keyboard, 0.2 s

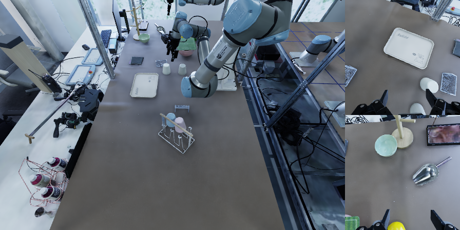R -48 759 1894, -15 99 -6, 6 7 100, 88. L -26 756 1095, -27 96 -8, -39 -3 92, 88. Camera 1004, -1 81 58, 100 1 0

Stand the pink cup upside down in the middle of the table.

L> w1
